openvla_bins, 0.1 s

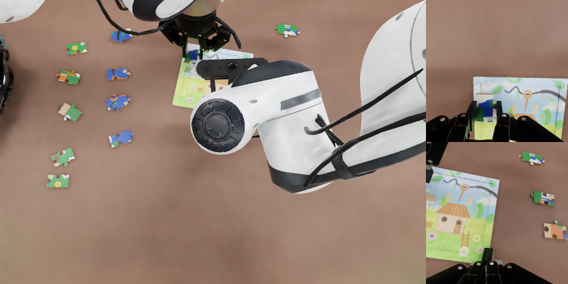R 62 -64 919, 15 -12 98, 99 -2 -15, 0. L -40 -186 938, -6 33 94, 98 18 -1, 30. Camera 866, 1 -33 -94

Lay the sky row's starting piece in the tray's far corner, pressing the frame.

128 128 128 128 128 128 0 128 128 128 128 129 128 57
